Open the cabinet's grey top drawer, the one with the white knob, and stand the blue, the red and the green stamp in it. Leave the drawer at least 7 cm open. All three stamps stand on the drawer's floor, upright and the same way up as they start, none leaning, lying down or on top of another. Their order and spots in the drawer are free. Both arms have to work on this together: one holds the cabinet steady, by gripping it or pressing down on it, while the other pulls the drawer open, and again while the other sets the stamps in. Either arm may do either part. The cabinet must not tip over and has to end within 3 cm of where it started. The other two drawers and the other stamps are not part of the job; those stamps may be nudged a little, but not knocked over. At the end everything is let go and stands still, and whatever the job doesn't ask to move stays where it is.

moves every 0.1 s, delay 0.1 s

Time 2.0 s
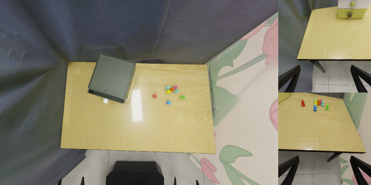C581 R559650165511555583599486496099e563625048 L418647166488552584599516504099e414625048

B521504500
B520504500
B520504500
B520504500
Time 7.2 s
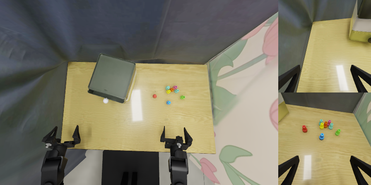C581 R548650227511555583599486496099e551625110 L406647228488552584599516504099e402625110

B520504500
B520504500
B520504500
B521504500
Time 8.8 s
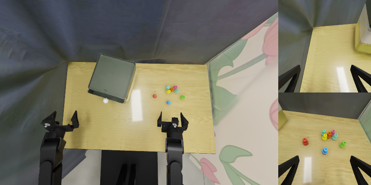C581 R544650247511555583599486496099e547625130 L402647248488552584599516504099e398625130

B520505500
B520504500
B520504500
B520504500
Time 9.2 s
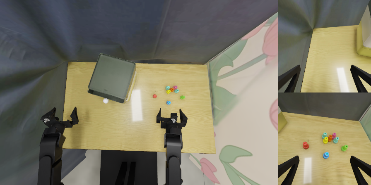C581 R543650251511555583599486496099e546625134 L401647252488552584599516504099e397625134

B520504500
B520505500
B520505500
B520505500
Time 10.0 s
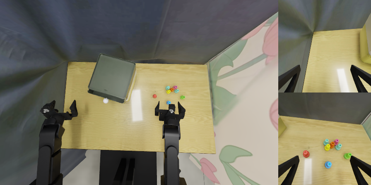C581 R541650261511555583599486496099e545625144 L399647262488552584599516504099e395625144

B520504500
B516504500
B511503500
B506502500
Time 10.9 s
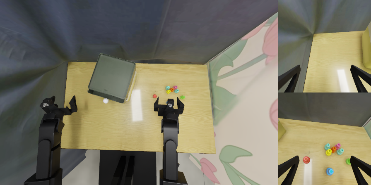C581 R540650266511555583599486496099e542625148 L398647267488554583599516503099e394624151

R471495483501501508493 L519478517498505500485
R457495475501501513493 L527467525497508500485
R445492468501503519489 L535455534497511500477
R440488468502504523493 L539452535494512499487
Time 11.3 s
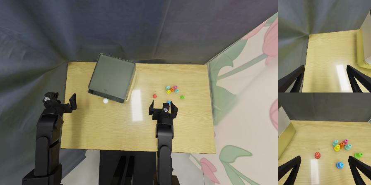C581 R527649258506557582600501492089e533627142 L407639274496561579598516493077e394622161

R434485472503504526489 L543453538493514499478
R435486474502504526493e461501475 L545456540493515498486
R434486480502504526489e466499482 L549469541490515498477
R458490489502500514493e488499492 L531489525493509499486e510483538
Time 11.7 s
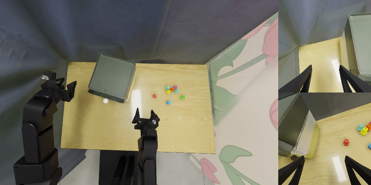C581 R505645249493554584593533487077e518628133 L421623286510569572596514474050e395616179

R458492492502502516500 L533494526492509499492
R474494495502502510493e495500497 L522504513493507500486e508488522
R484499494499501506493e505501500 L514500511497503499486e507492515
R468494498501500510500 L526498518495507499492
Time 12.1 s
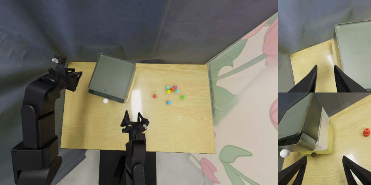C581 R489643246484551584585550485064e512628131 L430619295517574565593511464023e399609194

R479495500502502508500e498501503 L523501516495506500500e510485523
R480497499500500506500e504501505 L516497513498503499500e508489517
R494500499e517502507 L506500501e503499502
R478497501501502509500 L522505514494506500500
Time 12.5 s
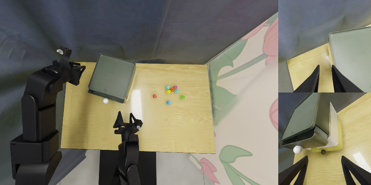C581 R484642246482549585580557484064e512628133 L436618299521576562590509458024e401604200

R473494502502501509495e495501507 L522505514494506500486e510483522
R454493505501500513495e483500513 L536501527493508499486
R473497506501499507500e500501514 L526501517496506499492e513478524
R468499508499501509500 L533509523491507500500
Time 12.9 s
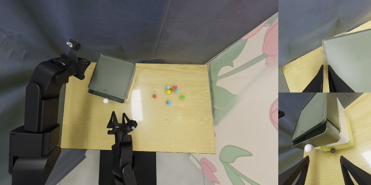C581 R474640247478545587571568482059e510628135 L445619307526580554586506450009e406595209

R463496508501500509500 L536511523492508499496
R460497508500500509500e487499518 L539514524491507500500
R473498506500500506500e503501520 L525518510494504500494
R487500505 L509531496494501502500
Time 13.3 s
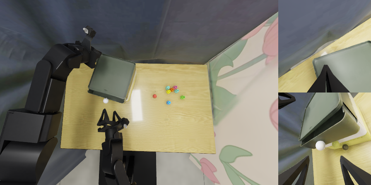C581 R460637250474541588561577482059e506628139 L459618317533582547581501441000e412583219

R497503503 L498541486496500502500
R499504501e515502512 L496542482496500502500
R499502502e519502515 L496535484
R500499503502498498500 L497523490
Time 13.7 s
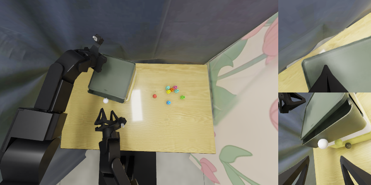C581 R459638250474542587562576482059e509628143 L459632311533584543581499441000e414583219

R501499502 L495515494
Re513501511 L494517493
Re517501514 L492520491
R500497502502498498500 L492522491
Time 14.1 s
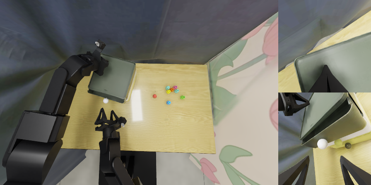C581 R459639250474542587561577481059e512628146 L460633311534582546580500440000e414586218

R502499502 L492522491497499502500
L491522490497499502500
L491521491497499502500
L492521491496499502500e494503497
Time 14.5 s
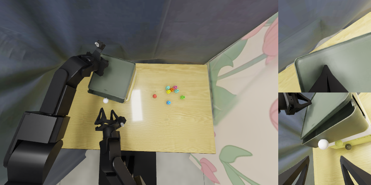C581 R460639250474542587562576482059e515628148 L460633311534581547580501441000e413587217

L491521491496499502500
L491522491496500503500
L490521491496500503500
L490521491496500503500
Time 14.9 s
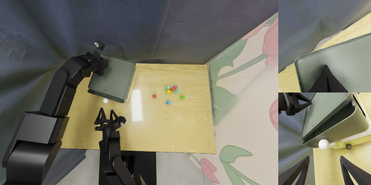C581 R459638250474541587562576482059e515628148 L460633311535581548581500441000e412587217

L490521491496499503500
L490521491495499503500
L490521491495499503500
R499502502500500500495 L490521491496499503500
R498503505500500500495 L490521491496499503500
R495507512499500500495 L491521491495500503500
R493512518e503497525 L490521491495500503500
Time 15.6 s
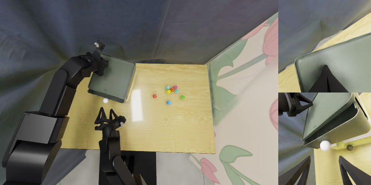C581 R459638252474540588562577483054e516628152 L460633311535581548581500441000e412587217

R491517523e502496530 L490521491495499503500
R490517525499499497500 L490521491496499503500
R493520518498500498495 L490521491496499503500
R494519513497501499495 L490521491496499503500
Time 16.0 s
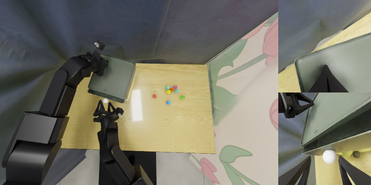C581 R456641262474540588562577484051e516626161 L460633311535581548581500441000e412587217

R494513508e501497515 L490521491495499503500
R495509508e504496516 L490521491495500503500
R496505504501498498469 L490521491496500503500
R501510500499500498469 L490521491496499503500
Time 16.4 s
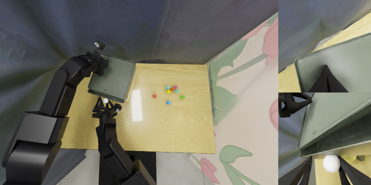C581 R454643265474541588561577482037e516625166 L460633311535581548580500441000e412587217

R500506498499500499481 L490521491495499503500
R498503498499500500490 L490521491495499503500
R497503498499500500490 L490521491496499503500
R497503498499500500490 L490521491496499503500
R497503495 L490521491496499503500
R496502492 L491521491495499503500
R494502485 L491521491495500503500
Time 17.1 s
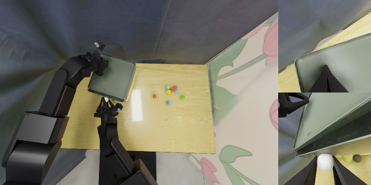C581 R455644265475541588562576482028e517625165 L460633311534581548580501441000e412587217

R492503478e504503490 L491521491496500503500
R489503467e504505483 L490521491496499503500
R487501461 L490521491496499503500
R487502456 L491521491496499502500
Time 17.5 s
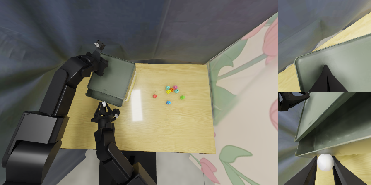C581 R452644257476542588562576481028e517626162 L460633311534581548580501441000e412587217

R488502456 L491521491496499502500
R489502462 L491521491496499502500
R492503468 L491521491496499502500
R494503478e505502491 L491521491496499502500
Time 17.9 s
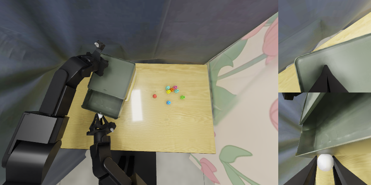C581 R448644243475541588562576482028e516628152 L460633311534581547580501441000e412587217

R496503484e507501497 L491521491496499502500
R499501492 L491521491496499503500
R502502496 L491521491496499502500
R502502498 L491521491496500502500
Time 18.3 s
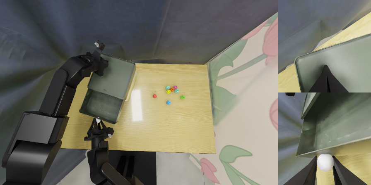C581 R446644238475541588561577481028e517628150 L460633311534581548580501441000e412587217

R502502498 L491521491496499502500
R502502498 L490521491496499503500
R502502498 L491521491495499503500
R501502499 L491521491496499502500
R501502499 L491521491496499502500
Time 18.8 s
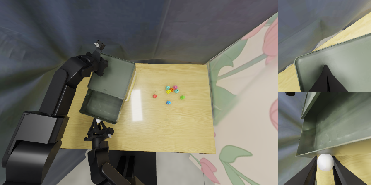C581 R446644238475541588562577482028e517628150 L460633311534581548580501441000e412587217

R501502499 L491521491496499502500
R501502499 L491521491496499502500
R501502499 L491521491496499502500
L491521491496499502500
L491521491496499502500
L491521491496499502500
L491521491496499502500
L491521491496499502500
L491521491496499502500
R500501500500500500523 L491522491496499502500
R500501500500500500523 L491521491496499502500
R500501500500500500517 L491521491496499502500
R498498502 L491521491496499502500
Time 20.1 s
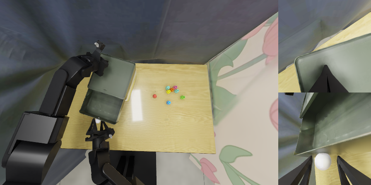C581 R447645237475542587562576481049e518628150 L460633311534581548580501441000e412587217

R498498502 L491521491496499502500
R498497502 L491521491496499502500
R498498502 L491521491496499502500
R499497499 L491521491496499502500
R500497494500499499500 L491521491496499502500
R502494486499498498500 L491521491496499502500
R501491477498497497500 L491521491496499502500
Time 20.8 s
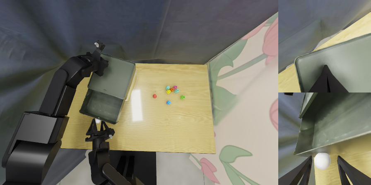C581 R447645236475543587563575481049e519628149 L460633311534581548580501441000e412587217

R515493469497495495500 L491521491496499502500
R526493467496494494500e536499493 L491521491496499502500
R548496472495493490500e554496500 L491521491496499502500
R556498477493490489500 L491521491496499502500
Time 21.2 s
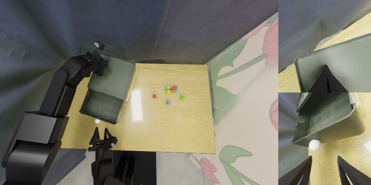C581 R454644225474552581571568479049e528627148 L460633311534581548580501441000e412587217

R563498491494490487500 L491521491496499502500
R564497503494489486500 L491521491496499502500
R560497523494489485495 L491521491496499502500
R557501533493489485495e553465547 L491521491496499502500
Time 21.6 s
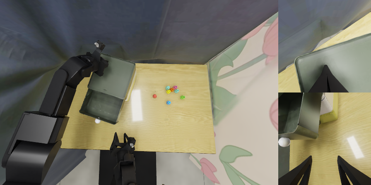C581 R482648221474571566587547483048e555618157 L460633311534581548580501441000e412587217

R550505544493489484494e542462552 L491521491496499502500
R549511549492490483500 L491521491496499502500
R549514554491490482500 L491521491496499502500
R552515555491491481500 L491521491496499502500
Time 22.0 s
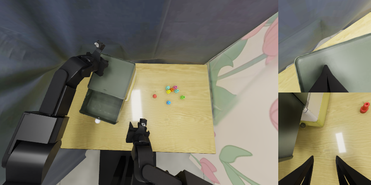C581 R498650237478583551596528495042e569603177 L460633311534581548580501441000e412587217

R553517554491492482500 L491521491496499502500
R553517553491493483500 L491521491496499502500
R553521551492495485495e500475527 L491521491496499502500
R552524551493496487495e494483524 L491521491496499502500
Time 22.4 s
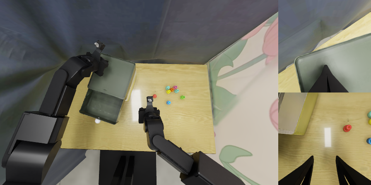C581 R513656256489592538599509509040e573591192 L460633311534581548580501441000e412587217

R542533540496500490500 L491521491496499502500
R528537533499502494500 L491521491496499502500
R509535517 L491521491496499502500
R506529508498501498500 L491521491496499502500
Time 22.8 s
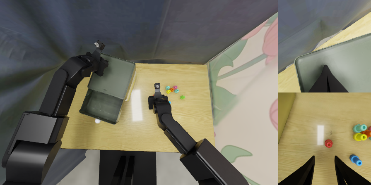C581 R524667268495594535599501510038e570588197 L460633311534581548580501441000e412587217

R505518505 L491521491496499502500
R504514502 L491521491496499502500
R500508501 L491521491496499502500
R498504500 L491521491496499502500
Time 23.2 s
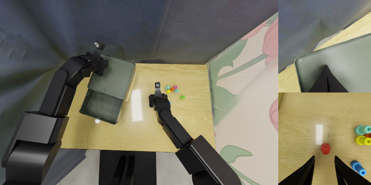C581 R526673270497594534600500509038e566590199 L460633311534581548580501441000e412587217

R497502500 L491521491496499502500
R498502500 L491521491496499502500
R498502500 L491521491496499502500
R498502500 L491521491496499502500
R498502500 L491521491496499502500
R498501500 L491521491496499502500
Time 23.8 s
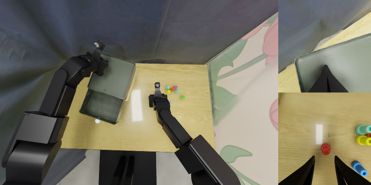C581 R526674270497594533600500509038e565590199 L460633311534581548580501441000e412587217

L491521491496499502500
L491521491496499502500
L491521491496499502500
R502503501 L491521491496499502500
R503505502 L491521491496499502500
